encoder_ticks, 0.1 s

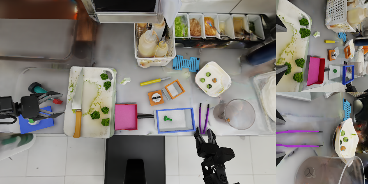R joints -111 -150 175 -128 -32 -2 -20, 197 -338 20, 81 -11 -57, -14 -99 -1, 50. L joints -74 93 -113 -105 48 -19 -46, 320 300 151, 18 -82 -54, -98 -21 0, 61. Camera 293 -6 707, 14 -1 -99, 0 -100 1
788,341,4043,596,1685,2025,1816,50,1207,3106,767,849,2592,1827,1527,61

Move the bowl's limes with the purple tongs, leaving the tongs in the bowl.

784,330,4041,599,1696,2029,1821,23,1207,3106,767,849,2592,1827,1527,63
